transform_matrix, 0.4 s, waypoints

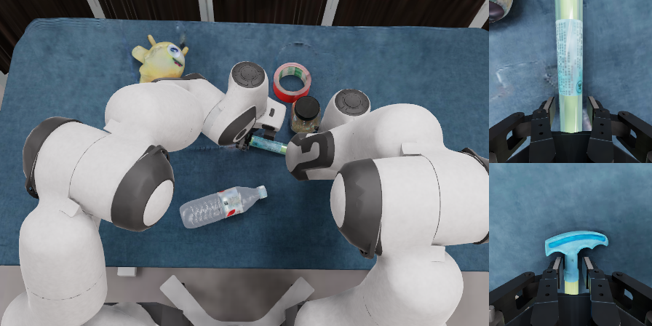R 433 -253 29, 0 0 -100, -96 30 0, 25. L 496 -47 29, 0 0 -100, -96 29 0, 39. Camera 6 -35 1173, 34 0 -94, -1 -100 0
right matrix: -0.296 -0.955 0.005 0.433 -0.955 0.296 0.001 -0.253 -0.002 -0.004 -1.000 0.029; gripper: 0.025
left matrix: -0.292 -0.956 0.000 0.496 -0.956 0.292 0.000 -0.047 0.000 0.000 -1.000 0.029; gripper: 0.039

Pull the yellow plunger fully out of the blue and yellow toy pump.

right matrix: -0.296 -0.955 0.003 0.430 -0.955 0.296 0.001 -0.260 -0.002 -0.002 -1.000 0.043; gripper: 0.000
left matrix: -0.292 -0.956 0.000 0.495 -0.956 0.292 0.000 -0.047 0.000 0.000 -1.000 0.040; gripper: 0.000
